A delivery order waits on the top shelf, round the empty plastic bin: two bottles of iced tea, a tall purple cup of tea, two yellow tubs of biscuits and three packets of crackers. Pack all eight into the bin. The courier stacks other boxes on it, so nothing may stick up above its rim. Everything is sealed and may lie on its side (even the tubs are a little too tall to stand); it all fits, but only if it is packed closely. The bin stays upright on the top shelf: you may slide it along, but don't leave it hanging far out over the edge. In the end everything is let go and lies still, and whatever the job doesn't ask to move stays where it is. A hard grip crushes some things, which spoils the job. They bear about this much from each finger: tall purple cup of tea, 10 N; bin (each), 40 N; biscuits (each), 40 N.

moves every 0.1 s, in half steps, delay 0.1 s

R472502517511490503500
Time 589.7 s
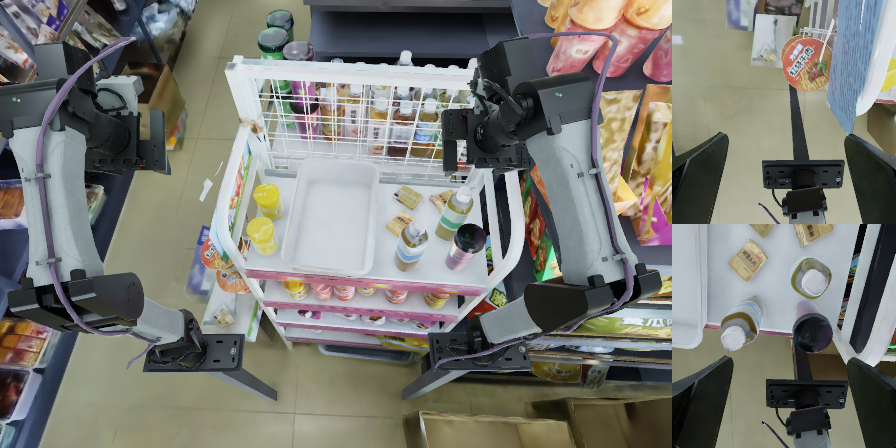C561 R560644358499589546600500502087 L409642360500588548600501498087

R443502534524478503500
R397514533530460508500
R366516528533448511500
R345526520531438512500
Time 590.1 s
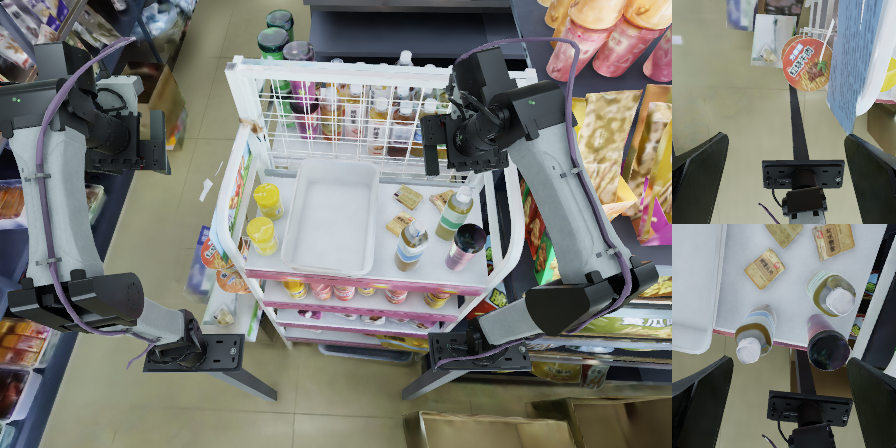C561 R549649361492587549599501515087 L409642360500588548600501498087

R334536519527432513500
R331542513523430514500
R330544510521428515500
R328548510519428513500
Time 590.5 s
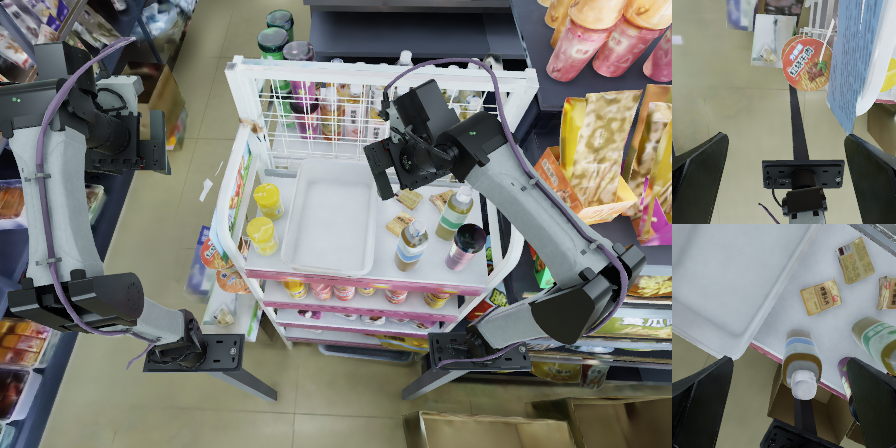C561 R525658361471582549588502547087 L409642360500588548600501498087

R325556507518426511500
R326554504519428513500
R327552500520428517500
R325540501521428523500
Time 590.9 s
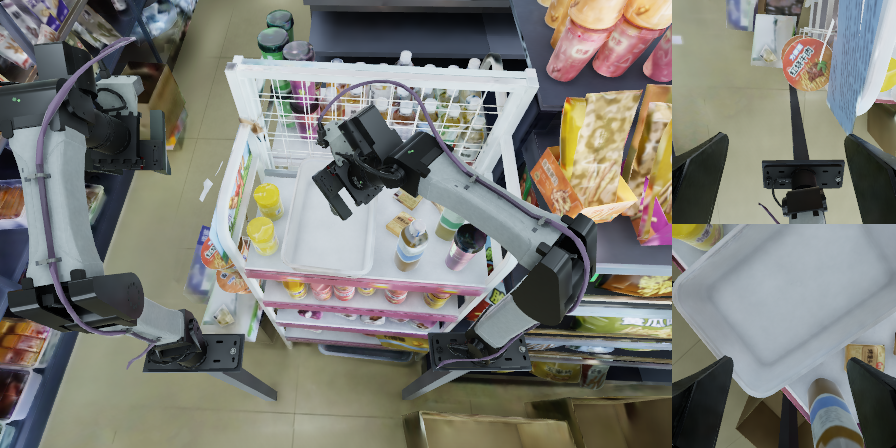C561 R500669360452579539566503575087 L409642360500588548600501498087

R323532501525428526500
R327534502523430529500
R331530501522432531500
R349520504520442532500
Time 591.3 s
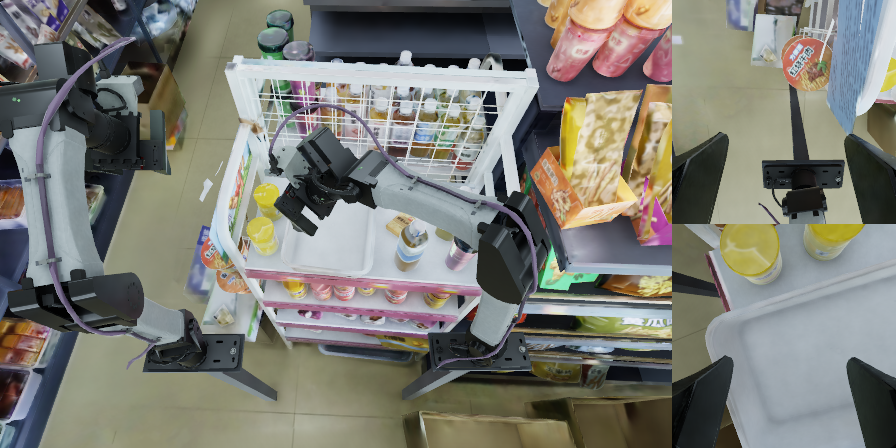C561 R476682359437574524538503592087 L409642360500588548600501498087

R365512503517450530500
R398504501514462525500
R423502502512472519500
R454496501508484512500
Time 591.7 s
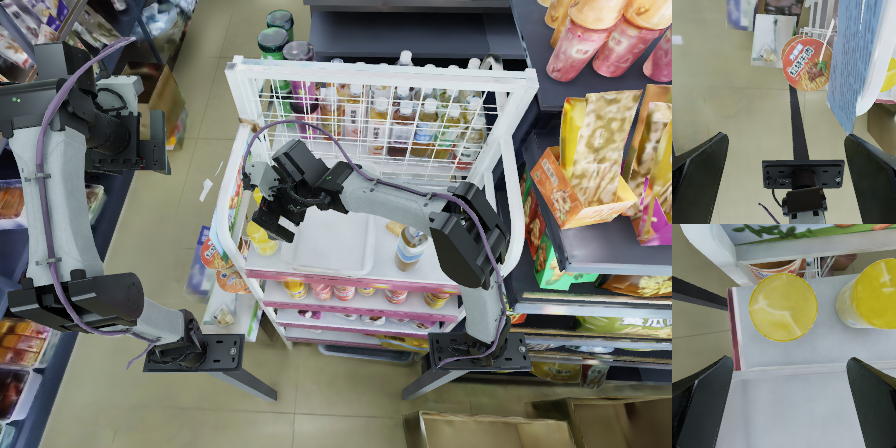C561 R461691359427568512518502598087 L409642360500588548600501498087

R475490501506492507500
R480484502506494507500
R479482500506494507500
R479484500506494507500
R480484502506494507500
R482484501506494507500
R482484501504494507500
